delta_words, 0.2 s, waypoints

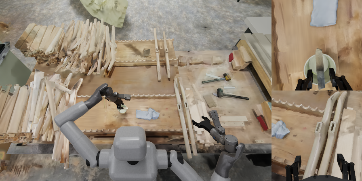R 417 940 339, -28 60 75, 94 1 34, 72. L -131 1086 514, 37 93 -1, 0 -1 -100, 34. Camera 1207, -1 85 52, 100 2 0

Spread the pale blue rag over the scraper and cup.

L right 3 tipaway 1 cw 2 open 1
